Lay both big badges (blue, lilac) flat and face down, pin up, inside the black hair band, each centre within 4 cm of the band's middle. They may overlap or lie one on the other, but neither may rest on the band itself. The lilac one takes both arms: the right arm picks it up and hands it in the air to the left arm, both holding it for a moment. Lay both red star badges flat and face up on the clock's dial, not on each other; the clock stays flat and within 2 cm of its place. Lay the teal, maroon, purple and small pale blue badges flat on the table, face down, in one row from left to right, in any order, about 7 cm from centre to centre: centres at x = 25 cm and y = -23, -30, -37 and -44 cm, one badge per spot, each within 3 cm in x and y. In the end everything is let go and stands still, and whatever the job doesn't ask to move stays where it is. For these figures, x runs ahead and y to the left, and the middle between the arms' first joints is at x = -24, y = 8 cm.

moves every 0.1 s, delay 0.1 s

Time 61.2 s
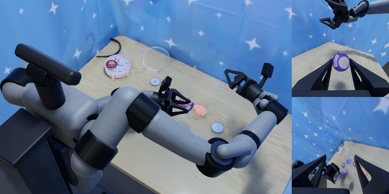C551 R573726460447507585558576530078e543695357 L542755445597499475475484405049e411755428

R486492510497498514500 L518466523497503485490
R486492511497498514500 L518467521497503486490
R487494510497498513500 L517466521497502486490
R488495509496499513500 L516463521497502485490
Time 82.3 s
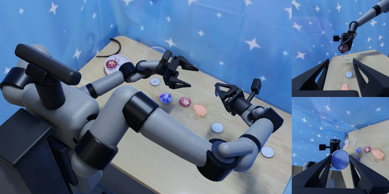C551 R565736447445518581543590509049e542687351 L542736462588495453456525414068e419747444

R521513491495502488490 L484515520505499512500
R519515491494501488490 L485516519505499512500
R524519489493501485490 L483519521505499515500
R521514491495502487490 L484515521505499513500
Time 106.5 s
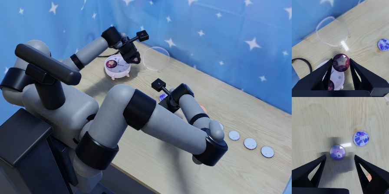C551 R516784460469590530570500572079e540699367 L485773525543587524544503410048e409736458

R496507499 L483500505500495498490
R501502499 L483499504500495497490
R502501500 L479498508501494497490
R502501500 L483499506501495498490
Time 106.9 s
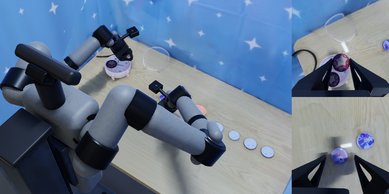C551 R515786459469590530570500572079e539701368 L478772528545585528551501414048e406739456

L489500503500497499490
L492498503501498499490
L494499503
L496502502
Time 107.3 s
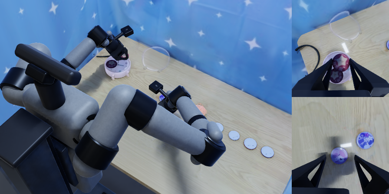C551 R515786459469590530570500572079e539701368 L475773528545585529554500416048e404741454

L496503502
L496502502
L496502502
L496503502
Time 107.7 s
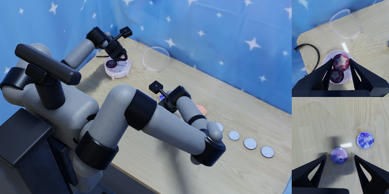C551 R515787459469590530570500572079e539701368 L474775528545585528553500416048e403742453

L497501503
L497499503
L499498502
L499498502
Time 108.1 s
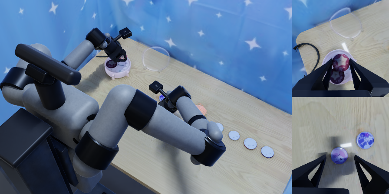C551 R515787459469590530570500572079e539701368 L474776528545585529554500416048e403742452

L499498502
L499498502
L499498502
hold
hold
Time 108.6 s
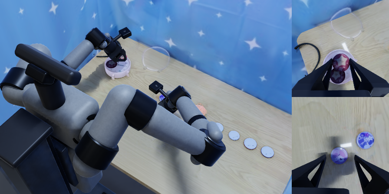C551 R515787459469590530570500572079e539701368 L474776529545584529554500416048e403742452

hold
R500506499 L502505501
R499512497 L504510501
R498514497 L505514500
R495512497 L506513498
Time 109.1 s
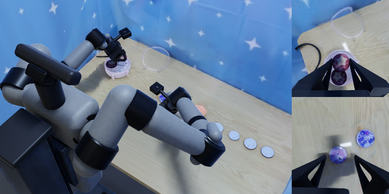C551 R516790458470591530570500571079e539702368 L474778530545584530554501416048e403743452

R497508499 L505510497
R498505500 L503508498
R498504500 L503507498
R498503500 L502505498
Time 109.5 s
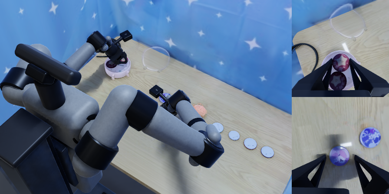C551 R516792458470591530570500571079e539704368 L474781530545584529554501416048e404743451

R498502501 L503503498
R498503500 L502502498
R498503500 L502501498
R498503500 L502502498
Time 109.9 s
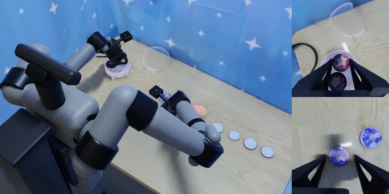C551 R516793458470591530570500571079e539704368 L474782529545584529554501416048e404744451

R498501501501499500460 L502501498499499500514
R498500501501499500460 L502501498499499500511
R498500500500500500460 L501501499500500500510
R498500500500500501460
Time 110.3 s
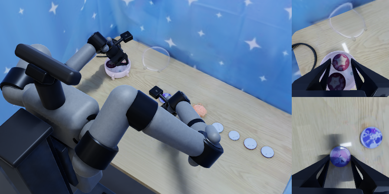C551 R516793458470591530570499572056e538705368 L475782529545584529554500416058e405744451

R498500500500500501460
R498500499500500501460
hold
R499495499 L500493500
R500489499 L500486500
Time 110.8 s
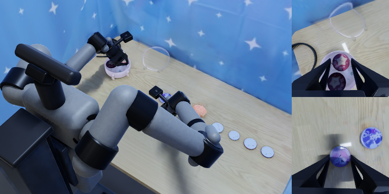C551 R516793458470591530570499572056e539704367 L475782529545584529554500416058e405744451

R499486501505499503490 L501484500497501494500
R503487501510498505490 L503485501495503489500
R503486501514496507490 L502485500493503484500
R503485500515496509490 L504484496492504482500
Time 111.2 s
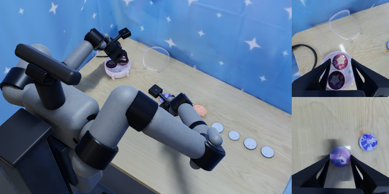C551 R514788459462584539566495575056e539703363 L475776530556580524552489415058e404744451

R500479504516496510490 L509483488491505481530
R500476506516497509490 L513481484491505481530
R499473509516497509490 L518479480491505481518
R499471512517496509490 L519480478490505481500
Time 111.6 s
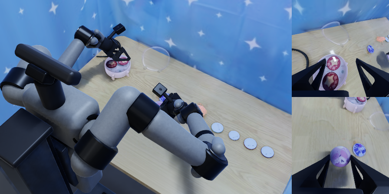C551 R513779462449567554562486577056e539703358 L479769525575566511542467415087e403746448

R499470514517496510490 L519480477490505481500
R499473514516496510490 L518480477491505480500
R496474514515495510490 L518479477491505480500
R493473516516495510490 L518479476490505481500
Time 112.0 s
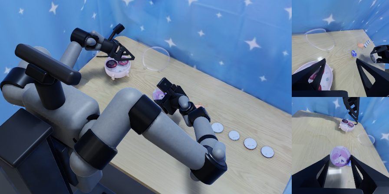C551 R512767468438545564560475576056e539706357 L486763516589545499525447419087e406749443

R492472518517495510490 L517478478490505481500
R493473519516495511490 L516476478490505480500
R492473519516495511490 L514476478490505481500
R491472520517495510490 L514476478490505481500
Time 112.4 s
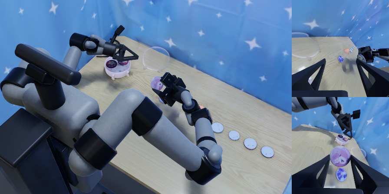C551 R510755476429520568559465573056e536715362 L492755507597520488505432426087e411752439

R491473521517494510490 L514475479490505481500
R491474522517494511490 L513475480490505481500
R490476521518495511490 L511477481489505481500
R488478520518495511490 L510479482488505481500
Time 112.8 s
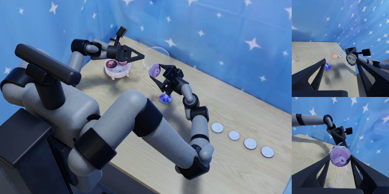C551 R507745484423494564559456567056e531725371 L498745499598494480482425436087e416754434

R490485515514496509490 L507485487490504484500
R493489511511496507490 L505490492493503488500
R496492507508497505490 L503493495495502491500
R497494506507498504490 L503493495496502492500
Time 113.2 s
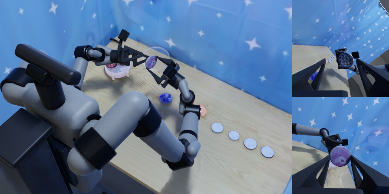C551 R504741488421476557560452563056e523733381 L500742495595476478468423445087e421755431

R497494504506499503490 L502493495496502492500
R498495504507498504490 L503494495495502491500
R498496504509497505490 L503495495495502490500
R496496505509498505490 L502496496495503491500
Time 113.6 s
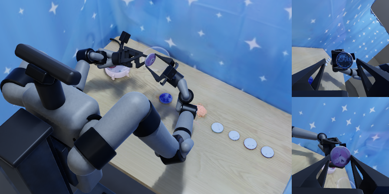C551 R504740489421467552561448560056e518736387 L501741494591465478459423451087e422755430

R495497503505499503490 L501496497497502494500
R499497501 L501495499499501497500
R502498500 L501494499
R502498500 L500495499
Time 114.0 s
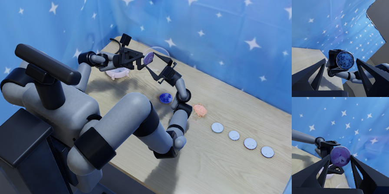C551 R502739490422463550562448558056e515737391 L501741494590461478456423454087e423755429

R502498500 L500495499
R502499500 L500495499
L500496499
L500497500
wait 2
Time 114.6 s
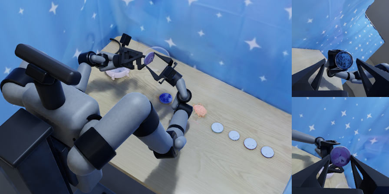C551 R502739490422463550562448558056e515737391 L501740493589460478455424454087e424755428

hold
L503495493
L507490487
L509491487
L508497493
L505501497
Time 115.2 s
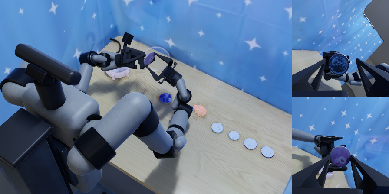C551 R502739490422463550562448558056e515737391 L504736490588459477453425454087e426755427

L504501497
L502503499
L502504499
L501503499
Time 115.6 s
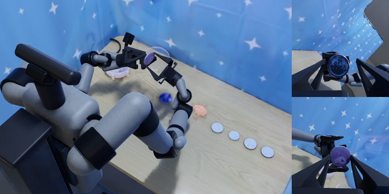C551 R502739490422463550562448558056e515737391 L505735489588459477453425454087e426755426

L501503499
L501504500500500501460
L501504500500499501460
L501502499500500500460
R502499501 L500499498500501499460
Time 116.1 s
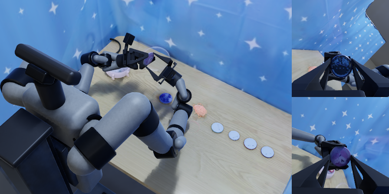C551 R502740490421463549561447558056e515737391 L505737490589461478455424453058e426755426

R502499501 L500499498500501499460
R501499501 L500499498500501499460
R501499501 L500499498
hold
L500498499
R502499501 L500498499
R502499501 L500498499
R502499501 L500498499
hold
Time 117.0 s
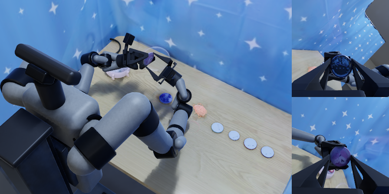C551 R502739490421463549561446558056e515737391 L505737490589460478455424453058e426755426

hold
R502499501499500501520
R502500501499500501520
R502499501500500501518
R499500500 L500503503
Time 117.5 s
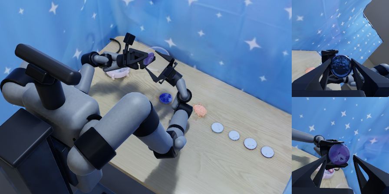C551 R503739490422462550563448558074e515737391 L505735488588458477452425454058e426755426

R498501499 L500503503
R496500499 L499503503
R497500499 L499502502
R502500495 L496501505
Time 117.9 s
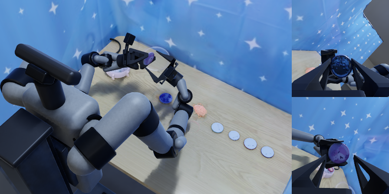C551 R503740490422463550562448558074e515737390 L505735488588458477452425454058e426755426

R507500491 L492501510
R508502491496501498500 L491502512502495505490
R506505493492502495500 L493500510504492509490
R507509493487502491500 L494501511505489512490
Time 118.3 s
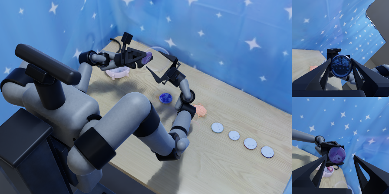C551 R506739488422466552562448559074e519735386 L503736492592465480460423449058e425755426

R509509493484502488500 L493508516504487514490
R514511492484503486505 L491513522504487515490
R515516491483503486505 L490513526504487515490e498500503
R514523492482503486500 L488514530504486515490
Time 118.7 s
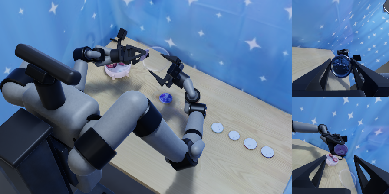C551 R509742485420491559556453568078e528727376 L500742500599487496487421441058e426755426

R514525494483503486500 L488512531505487515490
R513524496484503487500 L487512532504487515490
R511524497484503487500 L486513532504486516490
R510525497484503486500e511475497 L486513532503486515490
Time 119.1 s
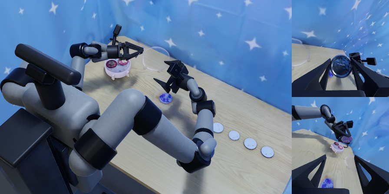C551 R513752484423519560551461577079e534718372 L495748511599509514516424437058e426755427

R511524498484503486500e509476500 L486512531503487515490
R511523499484503486500 L485511531503486515490
R510522500484503487500 L485512531502486515490
R508524499484502487500 L484512530501487515490
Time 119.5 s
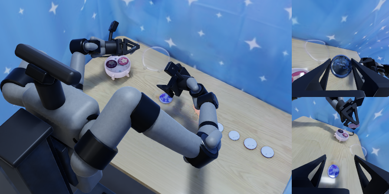C551 R516763483430546555548472583079e537711373 L489755523590530533544434440058e428753430

R508524499484502487500 L484512531501487515490
R506523500484502487500 L483512531501487515490
R504523501485502487500 L483513529501487515490
R503523501484501487500 L482511529501487515490
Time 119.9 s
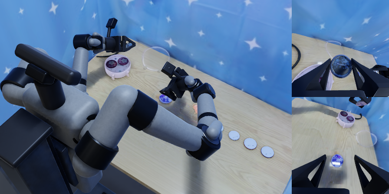C551 R519773483442568545547483586079e538706377 L482762535574548547568447449058e431750434

R503524501484501487500 L482511529501487515490
R503522501484502487500 L482511529501487515490
R502521501484502487500 L481512528500488516490
R501516501488501490500 L480512527500488516490e507487517
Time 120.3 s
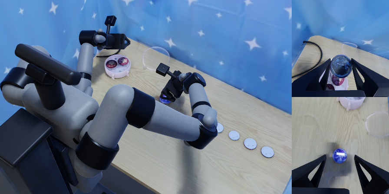C551 R520782482457586528548496587079e536704384 L474769545551563558586465462058e435746439

R500513502491500492500 L480511527500488516490
R501510500495500496500 L480512526500489516490
R500508500 L480512524500489516490
R502505499 L490505515500493509490
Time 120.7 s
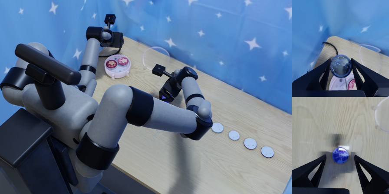C551 R520786483462590521549500587079e534704390 L465776555524573564597488477058e437741445

R502504498 L494505511500495508490
R500503499 L491507512500494510490
R500503499 L491509511499494510490
R500503498 L497503507500496505490
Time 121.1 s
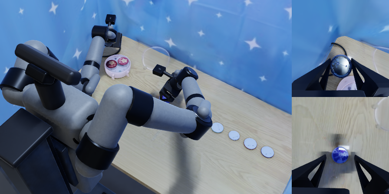C551 R520786483462590521549500587079e534704390 L461781559509576564599500485058e440737449

R500503498 L499500506501496505490
R500503498 L498503505500496505490e513486504
R500502499 L499505504499497505490e514485504
L502502503500498503490
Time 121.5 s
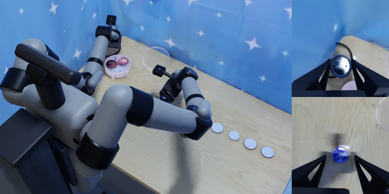C551 R520786483463590521549500587079e534704390 L458783560499577564599509491058e443733451

L505499503501499503490
L502499502
L500502501
L500502502e508492500
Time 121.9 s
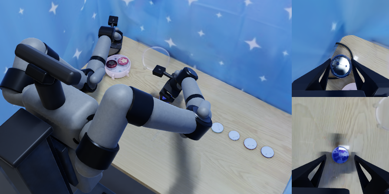C551 R520787483463590521549500587079e533704390 L459784561497576564599511491058e445730452

L500504502e509491500
L505501501
L508497501
L506496501
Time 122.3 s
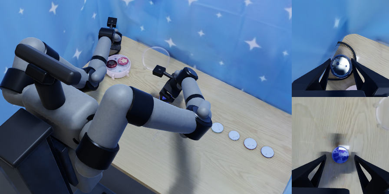C551 R520787483463590521548500587079e533704390 L458785561495577564599512492058e446729452

L505497501
L505497501
L504498501
L503497501
L502498500
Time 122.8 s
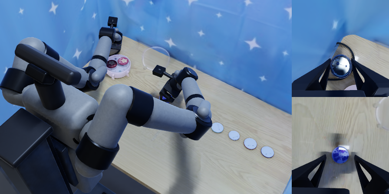C551 R520787483463590521548500587079e533704390 L458785561496576564599512492058e446728452

hold
hold
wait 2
R500507500 L497506503
R501513500 L495513505
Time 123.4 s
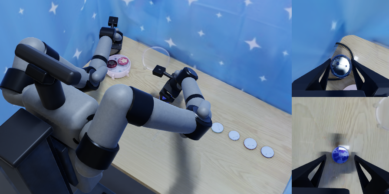C551 R521787483463590521548500588079e533705390 L460785562497576565599511491058e446728452

R500514500 L493516505
R500511501 L489513505
R501505503 L492508504
R501503502 L495505503e501491506
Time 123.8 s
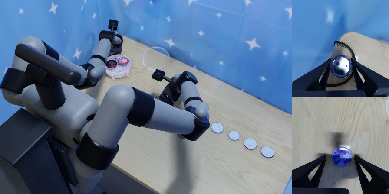C551 R520793482462591519548501588079e532707391 L459791562498577564599511490058e445726455

R501502502 L496503503e502490505
R501501502 L499502501
R501501502 L501503499
R501501502 L499502500
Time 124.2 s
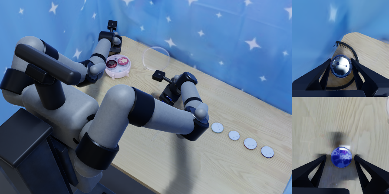C551 R520793482462591519548501588079e532707391 L458791563497576565599511491058e445724456

R501502501 L498502500
R501503501 L498502499
R500503501500501499460 L498501499499499500514
R500502500500501499460 L498502499499499500509e502495502
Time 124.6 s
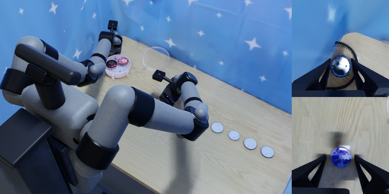C551 R520793483462590520548500588065e532708391 L458792563497576565599511491058e445724456

R500501500501501500460 L498501500499499500508
R502500501501501500460
R502501501501501500460
R500501500500501500460
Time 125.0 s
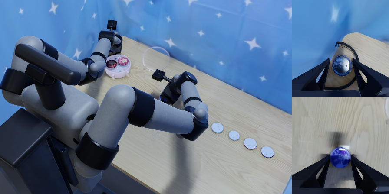C551 R520793483463590520548500588057e532708391 L457791563496576564599511492065e446723456

R500495500 L501494499
R500488500 L502487498
R502488500501500501490 L504485498501501496500
R502490501502500501490 L505491497500502492500
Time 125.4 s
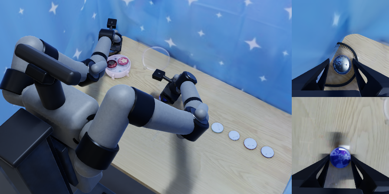C551 R520792482462590521549500587057e532707390 L458787564498576565599509492065e447724454

R503489502504500503490 L506494492499504486500
R501486503506500505490 L509490489499505482500
R502484503507500507490 L514486486500505481500
R503483502508500508490 L519486483500506482500
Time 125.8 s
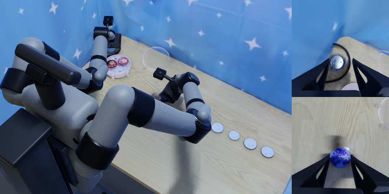C551 R520788483457586526548498588057e534707387 L461782561520574564598486486065e450729448

R503482501509500509490 L526488478499507481522
R502481502509500510490 L528489476498507481522e500517482
R503481502509500510490 L528491476498507481513e496519483
R502481502509500511490 L528492477499507481500
